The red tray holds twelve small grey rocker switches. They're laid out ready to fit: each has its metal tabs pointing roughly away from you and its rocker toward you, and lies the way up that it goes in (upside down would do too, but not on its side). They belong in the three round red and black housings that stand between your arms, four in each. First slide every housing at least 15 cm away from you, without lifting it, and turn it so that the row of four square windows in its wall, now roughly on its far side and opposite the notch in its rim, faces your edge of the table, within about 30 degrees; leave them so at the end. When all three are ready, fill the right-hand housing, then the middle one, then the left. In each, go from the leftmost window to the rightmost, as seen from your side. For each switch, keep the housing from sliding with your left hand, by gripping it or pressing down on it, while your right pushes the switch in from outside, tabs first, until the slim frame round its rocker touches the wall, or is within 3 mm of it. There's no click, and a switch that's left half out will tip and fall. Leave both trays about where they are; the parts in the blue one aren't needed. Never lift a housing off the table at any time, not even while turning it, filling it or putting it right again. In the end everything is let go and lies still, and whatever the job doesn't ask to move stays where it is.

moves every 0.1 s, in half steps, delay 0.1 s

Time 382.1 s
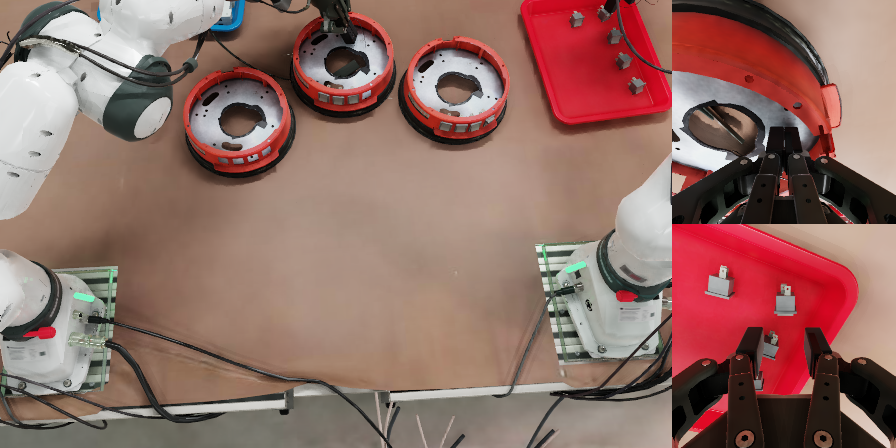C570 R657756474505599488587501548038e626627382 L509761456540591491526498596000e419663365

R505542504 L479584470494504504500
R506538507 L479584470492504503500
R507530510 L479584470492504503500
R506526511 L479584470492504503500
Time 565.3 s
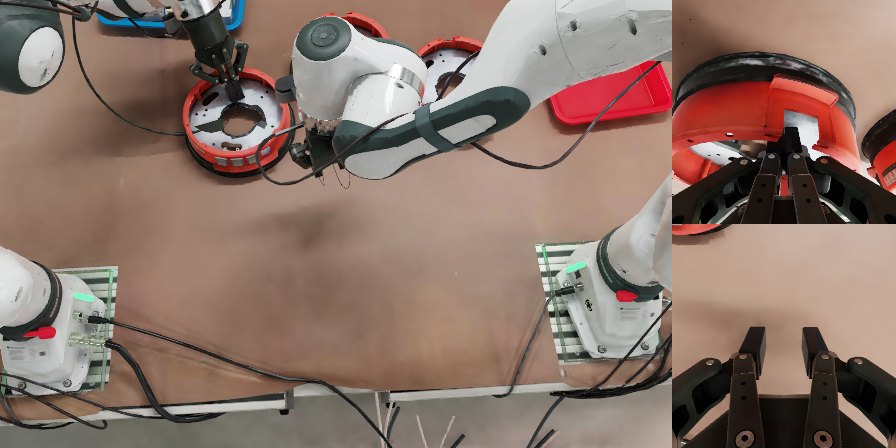C570 R498738365500600501593499536034e598609337 L447761417526586457583502555000e397627357

R550484473 L491568482
R550482473 L491568482
R549484475 L491568482
R545484475 L491568482
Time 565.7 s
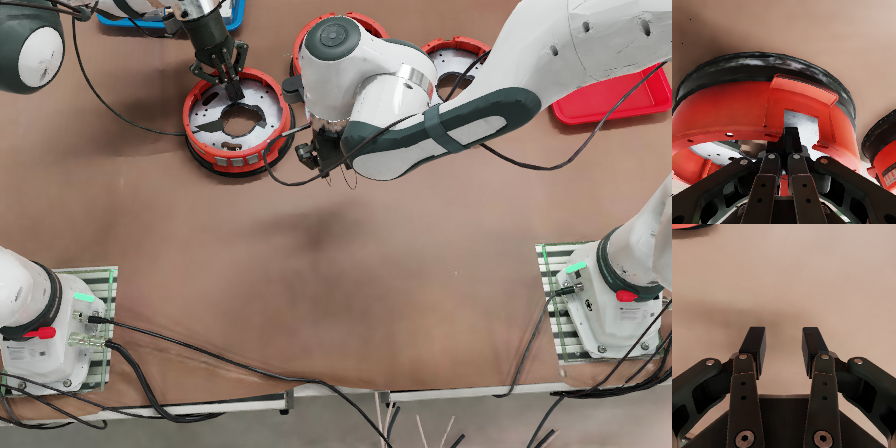C570 R501737365500600501593499536034e600608336 L447761417526586457583502555000e397627357

R540486477 L491568482
R535488477 L491568482
R531490477 L491568482
R530492479 L491568482
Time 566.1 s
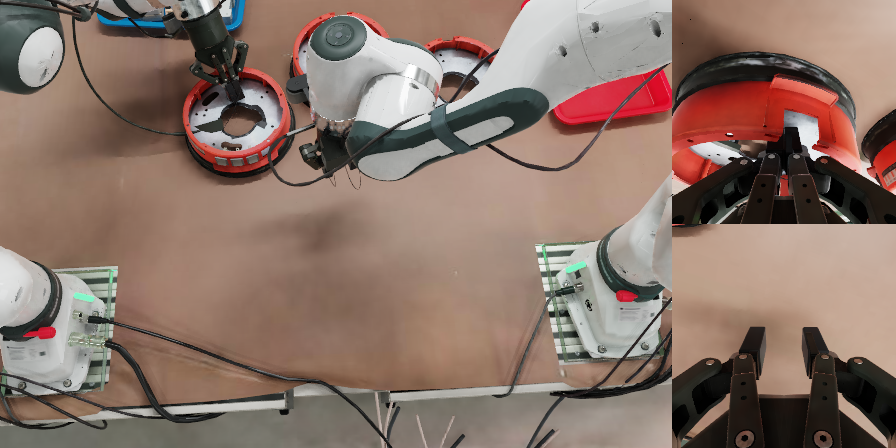C570 R502737364500600501593499536034e602607335 L447761417526586457583502555000e397627357

R526492481 L491568482
R521492488 L491568482
R512494493 L491568482
R505496498 L491568482
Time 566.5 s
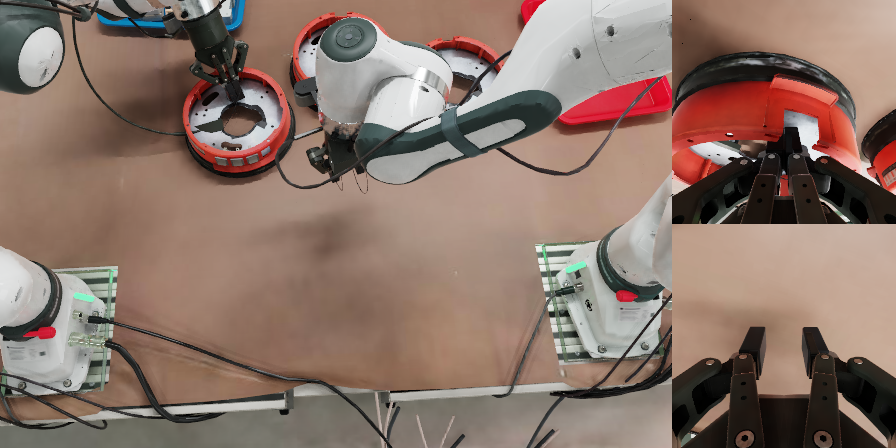C570 R506735362500600500594500535034e604606333 L447761417526586457583502555000e397627357

L491568482
R496504503 L491568482
R495504502 L491568482
R495504502 L491568482
R496504500 L491568482
R496504500 L491568482
R496504500 L491568482
R496504500 L491568482
R496504500 L491568482
R496504500 L491568482
R496502500 L491568482
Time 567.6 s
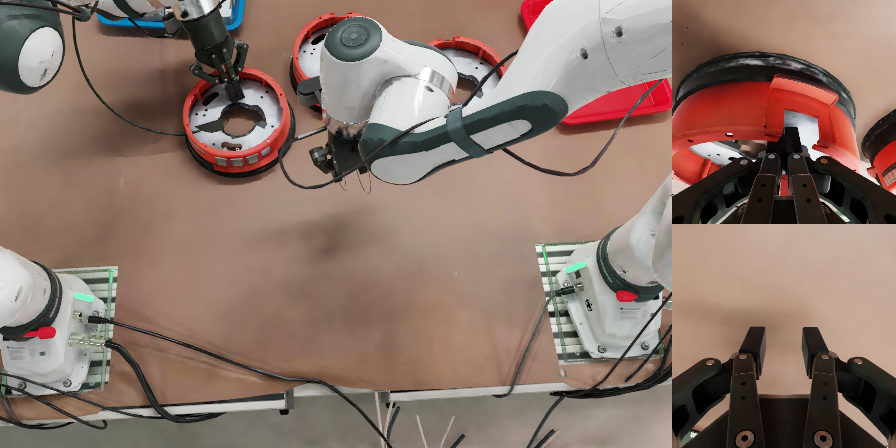C570 R506735362500600500594500535034e605606333 L447761417526586457583502555000e397627357

R495502502 L491568482
R495500502 L491568482
L491568482
L491568482
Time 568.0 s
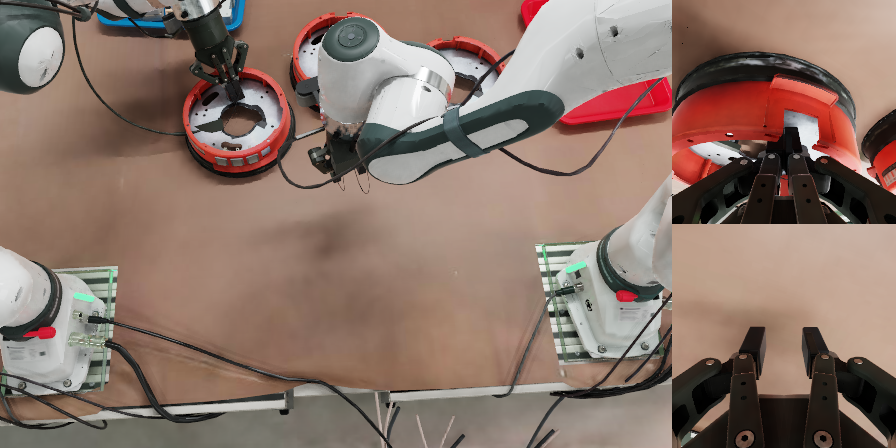C570 R506736362500600500594500535034e605606333 L447761417526586457583502555000e397627357

L491568482
L491568482
L491568482
R518500509 L491568482
R532500517 L491568482
R557502533500502500500 L491568482
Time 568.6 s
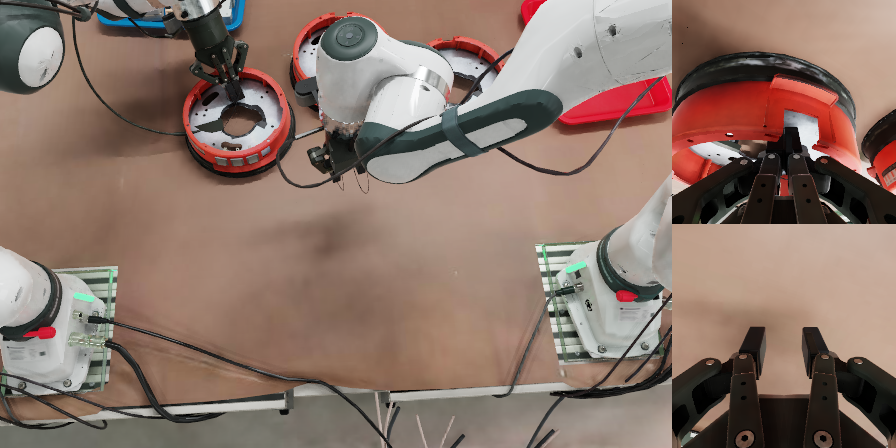C570 R506736363501600499593499536034e605606334 L447761417526586457583502555000e397627357

R578504545 L491568482
R593502550499504502500 L491568482
R601496549498506504500 L491568482
R601492548500506504500 L491568482
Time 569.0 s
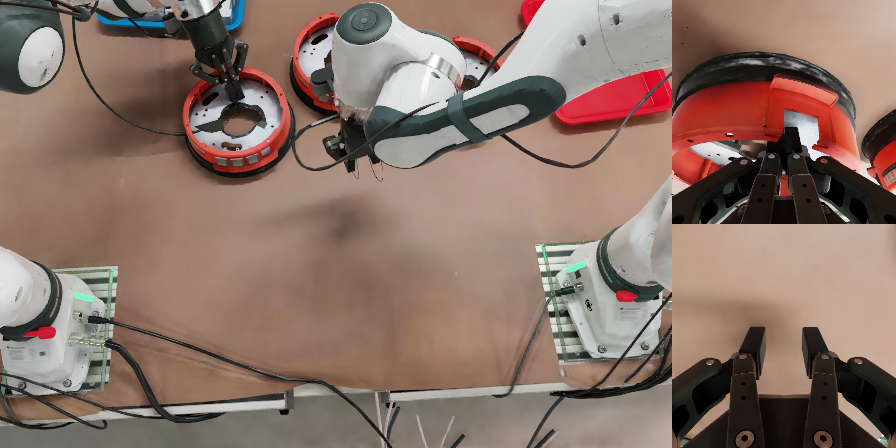C570 R516738370503600497594498534034e607605334 L447761417526586457583502555000e397627357

R599490544502506505500 L491568482
R597492543504504506500 L491568482
R595494542504504506500 L491568482
R593494542501504507500 L491568482
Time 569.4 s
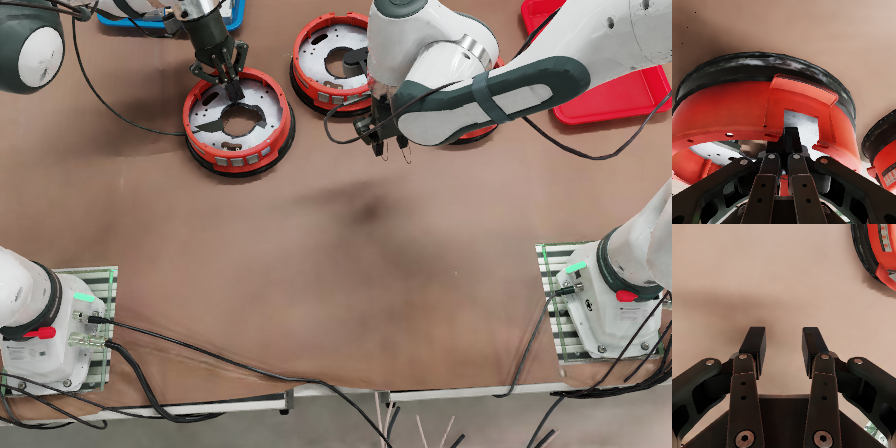C570 R529738378504600496595497532034e613604333 L447761417526586457583502555000e397627357

R595496542501506507500 L491568482
R594496544501506507500 L491568482
R592496543504506506500 L491568482
R591496543504504506500 L491568482
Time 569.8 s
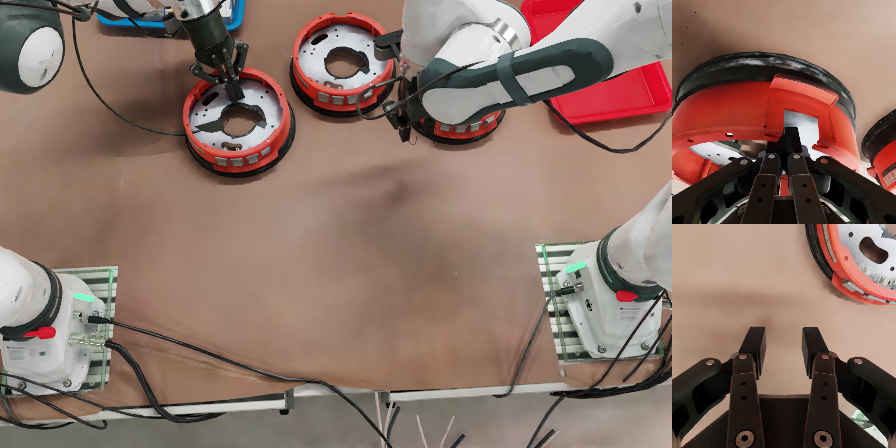C570 R543739387504600494595498530034e619602332 L447761417526586457583502555000e397627357

R589496542504504506500 L491568482
R589496542504504506500 L491568482
R591498543504504506500 L491568482
R591498545505504504500 L491568482
